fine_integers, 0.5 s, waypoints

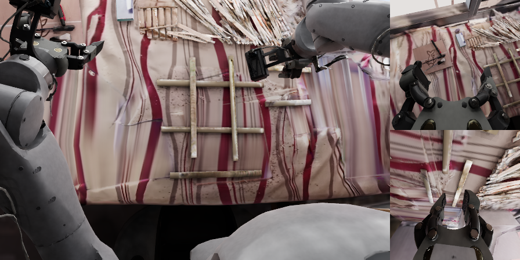R 462 -141 58, 0 0 -100, 98 19 0, 40. L 451 348 217, 77 -21 -60, -25 -97 1, 121. Camera 152 204 852, 18 -15 -97, -2 -99 15
46179,-14134,5769,-19911,-24211,-10,3990,45067,34787,21710,26880,-3296,13320,12060

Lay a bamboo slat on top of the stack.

47902,-16408,2679,-22437,-21943,57,4060,45067,34788,21710,26880,-3296,13320,12060
